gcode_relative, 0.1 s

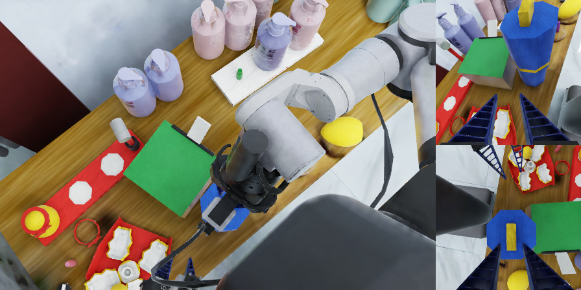R 212 -67 272, -6 38 -93, 99 16 0, 36. L 195 80 201, 48 -66 -57, -87 -41 -26, 36. Camera 173 -1 1135, 15 -14 -98, -68 -73 0

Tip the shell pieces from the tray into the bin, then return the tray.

T1 G91 G1 X-0.2 Y-1.4 Z-0.2 A0.0 B0.0 C0.0 S35.9
T2 G91 G1 X-2.2 Y-0.6 Z-2.7 A0.0 B0.5 C-0.4 S36.3
